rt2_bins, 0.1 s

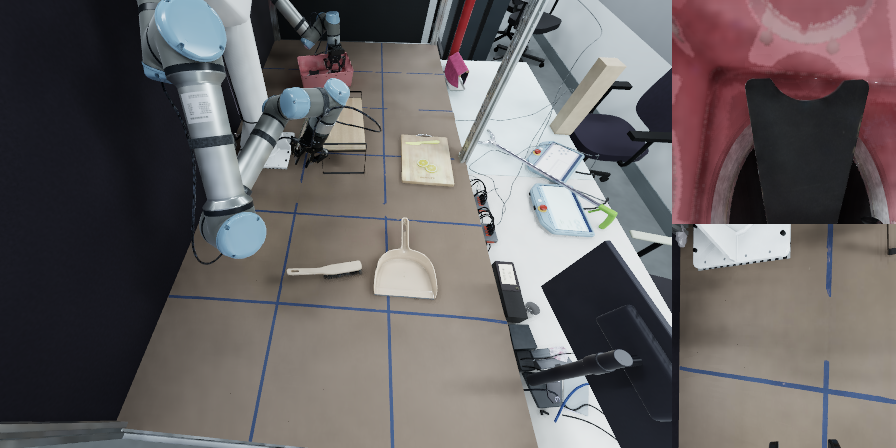R 258 -368 276, -43 -2 -90, 90 3 -43, 36. L 303 707 29, 5 -15 -99, -95 -31 0, 52. Camera 438 -1128 1014, -4 56 -83, 100 7 -1

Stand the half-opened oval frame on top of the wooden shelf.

0 128 128 128 128 128 128 149 128 128 128 128 128 128 115
